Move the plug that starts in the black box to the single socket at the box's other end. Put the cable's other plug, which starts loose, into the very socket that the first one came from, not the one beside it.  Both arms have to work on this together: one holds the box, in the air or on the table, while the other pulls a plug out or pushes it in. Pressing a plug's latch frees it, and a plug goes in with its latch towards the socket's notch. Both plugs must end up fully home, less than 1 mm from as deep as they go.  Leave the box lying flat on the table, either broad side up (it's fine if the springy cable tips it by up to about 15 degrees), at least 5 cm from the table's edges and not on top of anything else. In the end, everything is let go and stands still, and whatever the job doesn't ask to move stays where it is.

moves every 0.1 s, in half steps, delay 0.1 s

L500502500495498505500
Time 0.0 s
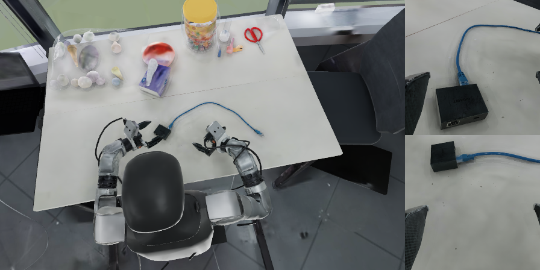C566 R497706343427545552561508579086e545690280 L456703351574522563567480428086e423694276

L500504502490496510500
L502506502484494521500
L501508504478492529500
L502512502474490532500
L500514502471490533500
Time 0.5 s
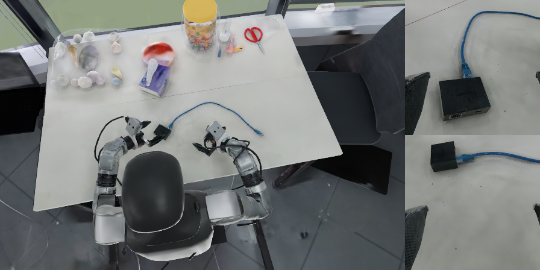C566 R497706343427545552561508579086e545690280 L456704352568537563572482433086e423692278

L498516500471490533500
L496518499471488535500
L496520499471488535500
L496518499471488533500
L494518499471488533500
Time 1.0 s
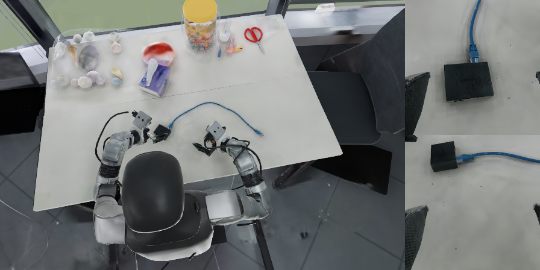C566 R497706343427545552561508579086e545690280 L457706352549566557581489442086e424686289

L492520499470486533500
L490522500469486535500
L488522500469486535500
L495520493473490527500
L502516488476494518500
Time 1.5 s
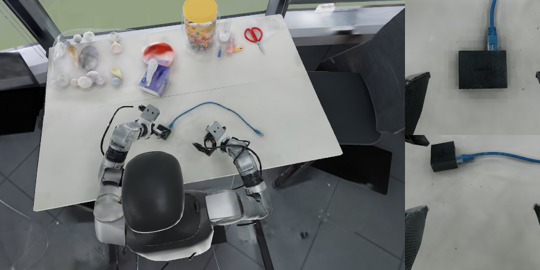C566 R497706343427545552561508579086e545690280 L455708354524585546587502451086e428678299

L506512491484498507500
L501504496491500502500
hold
L499494504
L501494504
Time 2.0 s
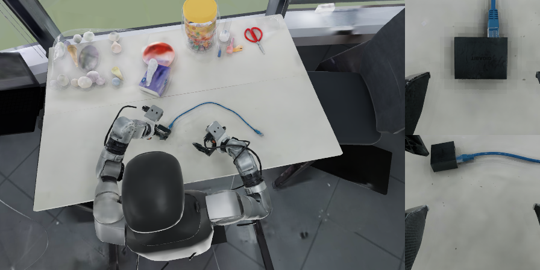C566 R497706343427545552561508579086e545690280 L456710352520589540588502452086e428674301

L499492504
L500494502
L500496502
hold
hold
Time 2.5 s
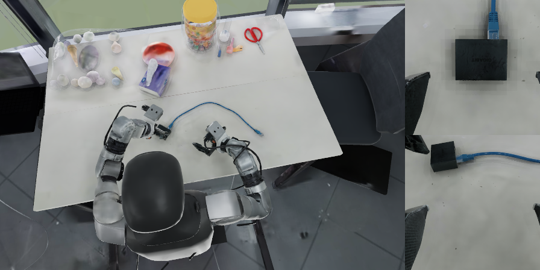C566 R497706343427545552561508579086e545690280 L455710352521589540588501452086e428673302

hold
hold
L505518505493498505494
L510534512488498508494
L506534511488498508500
L500534510492498509492
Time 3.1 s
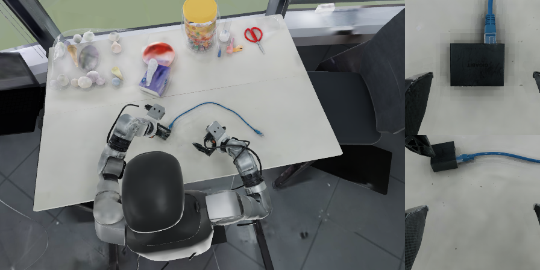C566 R497706343427545552561508579086e545690280 L457712353520591537588501452081e430672303

L502532509493500507493
L504530509493500507500e514480513
L500526510495500507500e512480510
L503524505493500503500
L502518502
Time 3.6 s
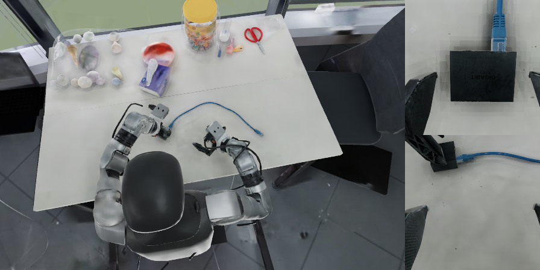C566 R497706343427545552561508579086e545690280 L458718356515594532588502452074e434668306

L504514503
L501514504
L501516506
L499512506
L499506504502500502460
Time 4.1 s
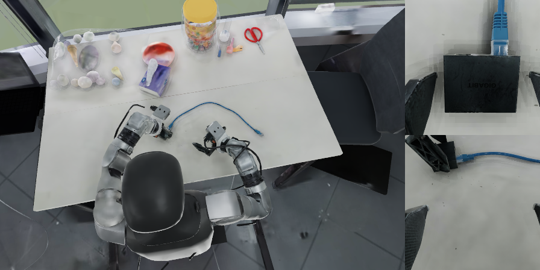C566 R497706343427545552561508579086e545690280 L459721356516594530588500452074e435668306

L499502504502500502460
L500502502502500502460
L500502502502500502460
L500502502502502502460
L500502500502502502460
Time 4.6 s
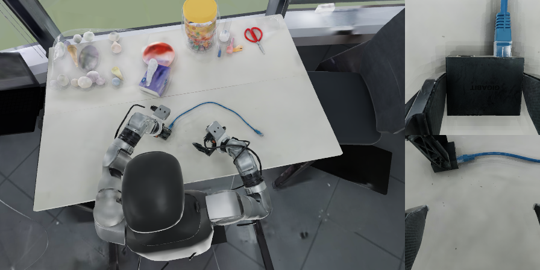C566 R497706343427545552561508579086e545690280 L459721356516594531588501453056e436668306

hold
hold
hold
hold
R498498500499500504500 L503490496504502499490
R496496497496500509500 L505478495511504496490
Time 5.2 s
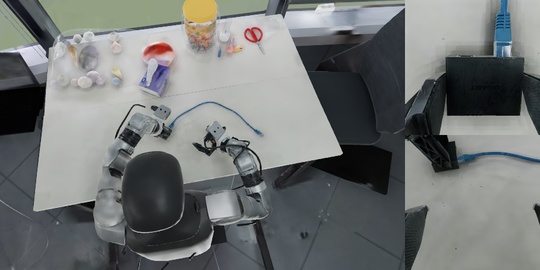C566 R497706343427545552561508579086e545690280 L459721357515594532588502452056e435669306

R497494495495502517490 L514466490522508490490
R495492495491502525490 L526452493532512483490
R495490495491502527487 L536450494538516481490
R494488497491502527491 L537452497540518481490
R493488495491502529488 L537458497542518481490
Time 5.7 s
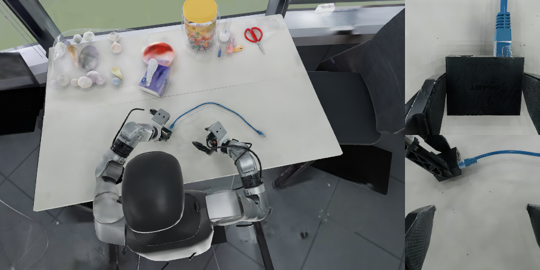C566 R496705342422537551560520577072e543692278 L460717354523586545584506447056e427676300

R493486495491502529492 L535458498542516481490
R493488493493502529489 L533460498542516481490
R493488493493500529492 L531460498544516484490
R493488495491500529488 L531460496544516484490
R493486495491500529492 L534460494542516483490
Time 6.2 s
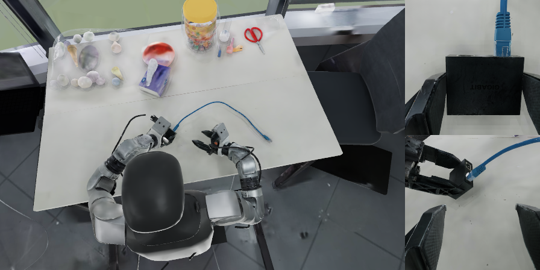C566 R494703341417524550555537575055e541694276 L466712351538568563579512440056e421682291

R493486493491502529488 L531460496542516483490
R491488492491502529492 L529462495542516483490
R491488494491502527489 L528462493544516484490
R491488494491500527492 L528462491544516484490
R486490499494500521492 L524464492537514485490
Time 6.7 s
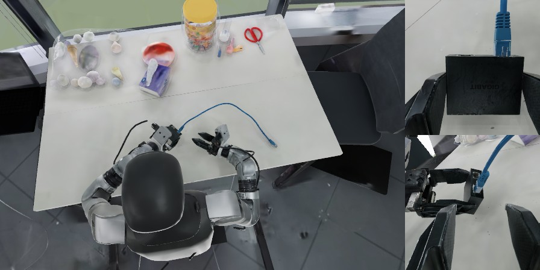C566 R492700340414509550547553570036e537697275 L472707349553541574573522436056e417686282

R479494504495500517495 L521468494531512487490
R474496509498498510495 L508480499520508491490
R472496509 L504488501511504496490
R476498508 L500492500
R479500506 L500494500
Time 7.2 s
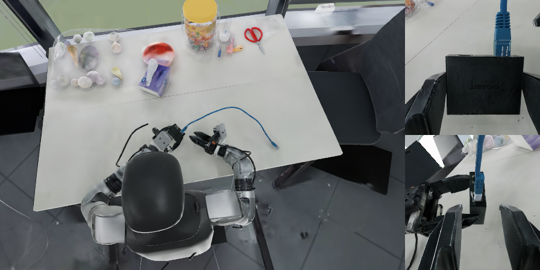C566 R489699341414504551543558569029e534698276 L475704348559528576571527435056e417687279

R483500505 L498494500
R483500505 L498494502
R481498505 L500494502
R481498505 L500494502
R486498501
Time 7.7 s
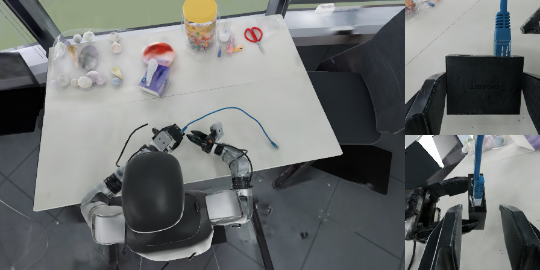C566 R486700343414504551543558569029e533698277 L475704348559528576571527435056e417687279

R490498500
R492496499
R492496499
R492496499
R492496499
R494496499
R496498499
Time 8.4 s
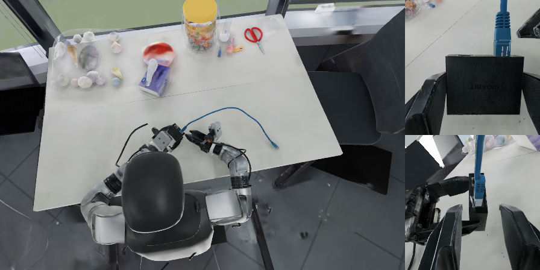C566 R485700343414504550543558569029e532699278 L475703348559528576571527435056e417687279

hold
hold
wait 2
R491498506502502502500
R484498511502504502500
R477500516502504502493
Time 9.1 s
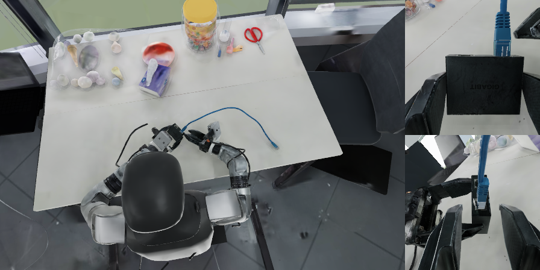C566 R483699344414502550542558570029e531699278 L475703348559528576571527435056e417687279

R475504516502504498493
R477506514500502498494
R480508511
R489508506500500498478
R495506503500500498479
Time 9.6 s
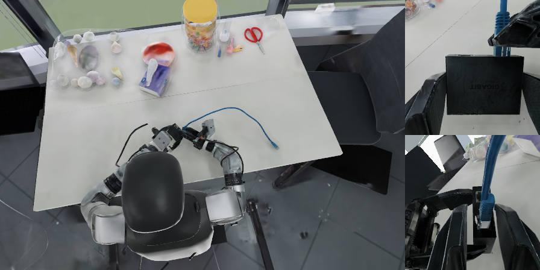C566 R479699346414501552543558569016e528700280 L475703348559528576571527435056e417687279

R500504502500500498491
R498502500500500498494
R498502500498500498494
R498502500500500498494
R500500500
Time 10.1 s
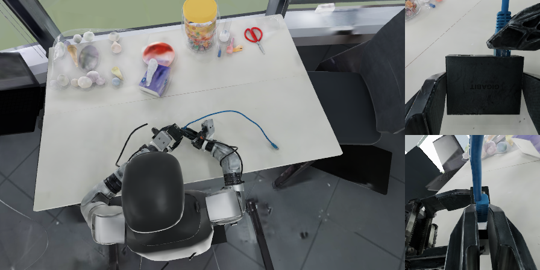C566 R479699347415502552543558569007e528700281 L475703348559528576571527435056e417687279

R502498500
R506492501
R509488504
R513482506
R515480507
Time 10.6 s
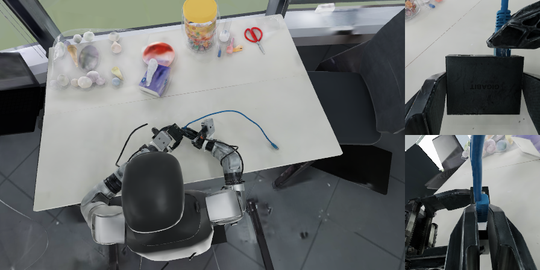C566 R479698347414503551543557569007e528699281 L475703348559527576571527435056e417687279

R515480507
R513482506
R509488504
R506492503
R506494501
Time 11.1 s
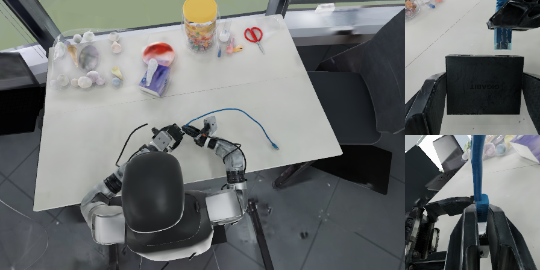C566 R481696348414503552544557569007e529699282 L475703348559527576571527435056e417687279

R506494503
R504494501
R504494501
R502496500
hold
hold
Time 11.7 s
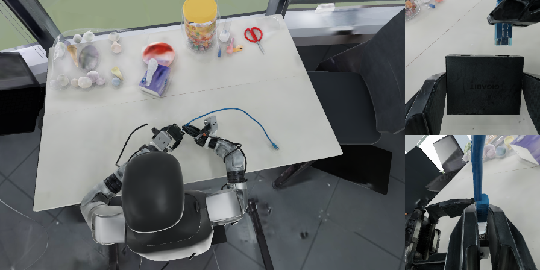C566 R481696348415502552544557569007e530699283 L475703348559527576571527435056e416687279

hold
R507486505498498498494 L500498500506508511490
R510472510499496496494 L498498500514516525490
R506470509499494494494 L496498497518522536490
R501478506499496496494 L496500497520522536490
R497486504499496496494 L499500496520524536490
R497486506501496496494 L499500496520524536490
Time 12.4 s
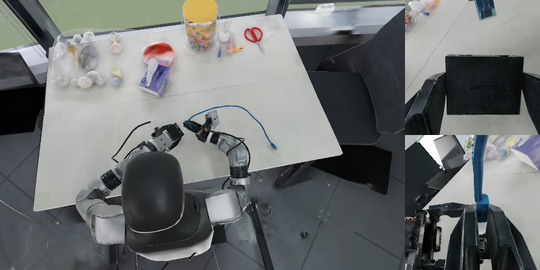C566 R483691350413505550544556570007e532697287 L475702348562532572556546431056e414683282

R497486506501494494494 L494500499519522538490
R497488506501494494494 L494500499520522536490
R497490504499496494494 L494500499520522536490
R497492504497496493494 L494500499520524536490
R497492504499496494494 L492500501519522538490
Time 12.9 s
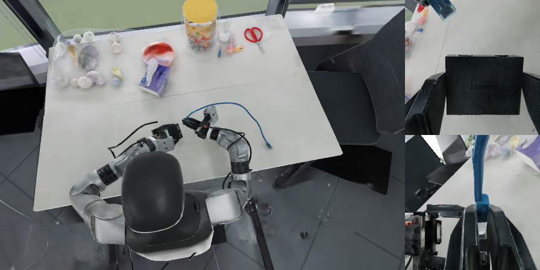C566 R482688350412508546543553573007e532695291 L475702348565539565528568432056e412677286

R497490506499494494494 L492502501519522538490
R497492506499496494494 L490502500519520538490
R495492505499494494494 L492500501520522536490
R495494503499496496494 L491500502520522536490
R495494503499494496494 L491500502519522538490
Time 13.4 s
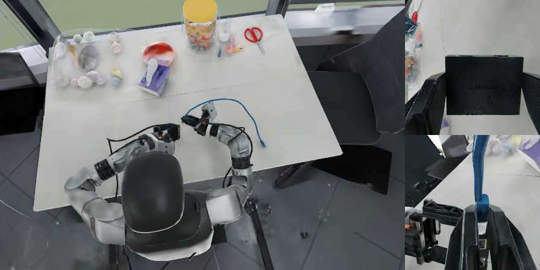C566 R481685351411512543543551575007e533693295 L475701347565547560496581441056e411671289

R493496503497494495494 L487502504519520538490
R493496503499494494494 L485500505519520538490
R493496503499496494494 L489498504519522538490
R495496503499496494494 L487498506521520539490
R495496503499496494494 L485500505521520539490
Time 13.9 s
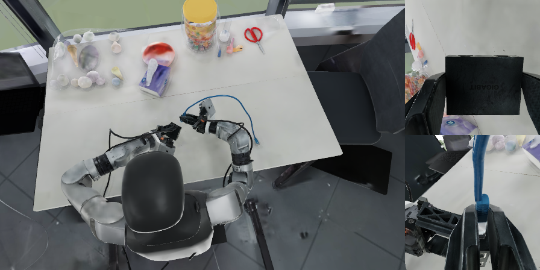C566 R480684352409516539542549577007e534690298 L475700346561557555461582459056e411666292

R495498503499496494494 L485500505521520539490
R493500503499494494494 L489498504522520537490
R493498503499494494494 L489498506522520537490
R493500503499496494494 L487498506522520537490
R495500503499496494494 L486496508521520539490
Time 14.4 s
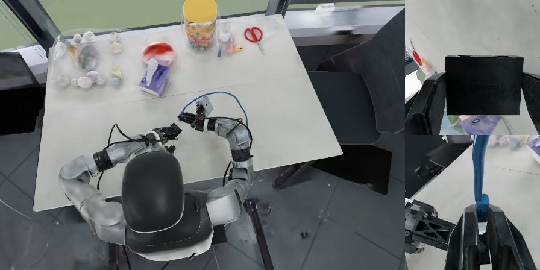C566 R478683352409519536540547579007e534688301 L474700346555563554437574479056e411661294

R495502503499496494494 L486496508519520538490
R495502505499496492494 L486496508519520538490
R493502505499496492494 L489496506522520537490e505490507
R493502505499496492494 L488498508522520537490e505492507
R493502503499498494494 L490494508522520537490
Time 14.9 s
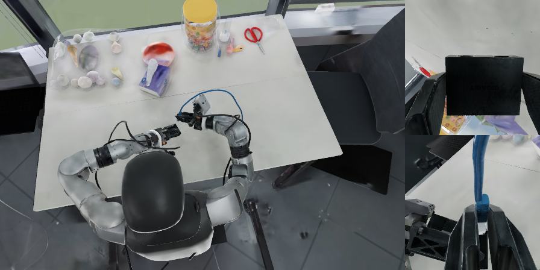C566 R477683351408523532539545580007e533686303 L473700345547569555417555501056e413657296

R495502503499498494494 L490490510524520537490
R493502503499498494494 L488492510522520537490
R491502502501496492494 L490494508522520537490
R493506505499496492494 L490494508522520537490
R493506505499496492494 L488496508522520537490
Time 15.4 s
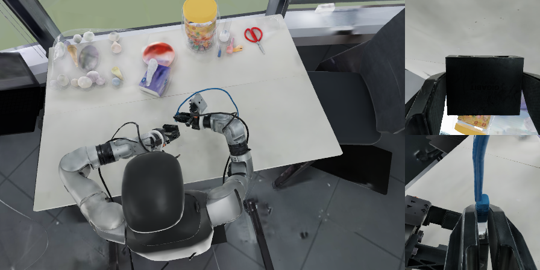C566 R475683351408528528538543582007e533685305 L472700345537572559407527526056e415653299

R493506503499496494494 L488494508522520537490
R493508503501496494494 L488494508521520539490
R496510501 L490494508516512525490
R498512502 L492496511510504512490
R500510502 L492496511506498503490
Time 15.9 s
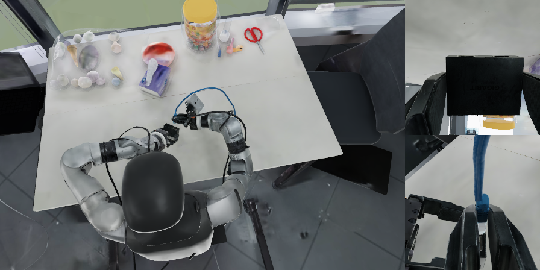C566 R473685350408531525537542583007e533684306 L472700344531572562409504541056e417651300

R498510500 L492494513
R498506500 L494494511
R500504502 L492494511
R501502504 L494494511
R501500504 L494494509
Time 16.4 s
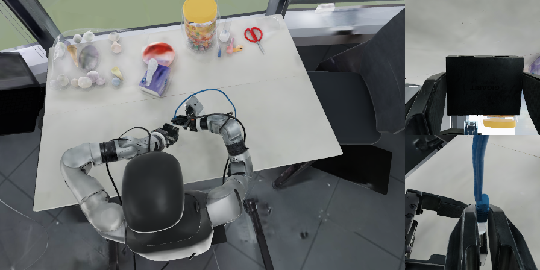C566 R473687349408531525537542583007e533685305 L471700345530572563409503541056e417651300

R501502504 L497496506
R501500504 L499496504
R503500505
hold
hold
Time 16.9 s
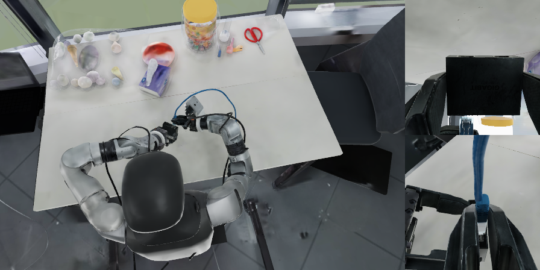C566 R473687350409531525537541583007e533685305 L471699346530571564408502540056e417651300

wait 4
R499500496
R498502491
R496504491
R496504491
R495504493
R495504493
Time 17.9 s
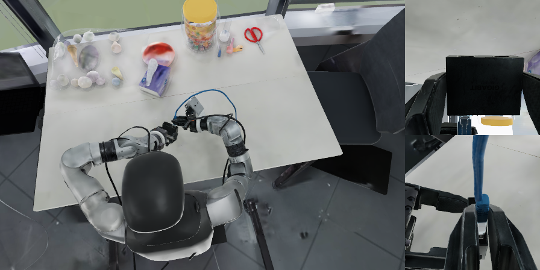C566 R473688349409531526538541583007e533686305 L471699346530571564408502540056e417650300

R495504493
R497504493
R497506495
R495506495
R495506495
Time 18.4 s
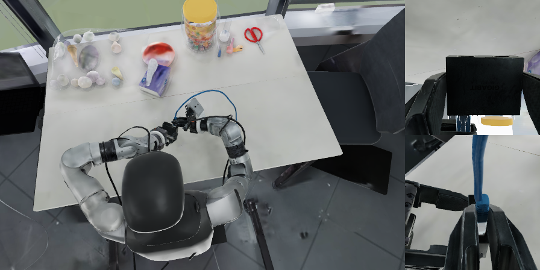C566 R473688349409531526538541583007e533687304 L471699346530571564408502540056e417650300

R495508493
R495510493
R496512491
R494516489
R494520487
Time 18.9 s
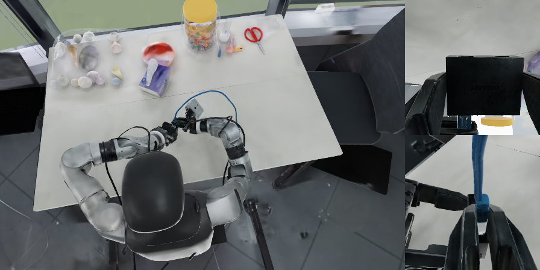C566 R473689349409530527538541583007e533687303 L471699346529571564408502540056e417651300

R492522486497498495494
R495524485495496495494
R494522487495496495494 L504496503
R496522487494496497494 L504496501
R496520487492498497494 L504496501
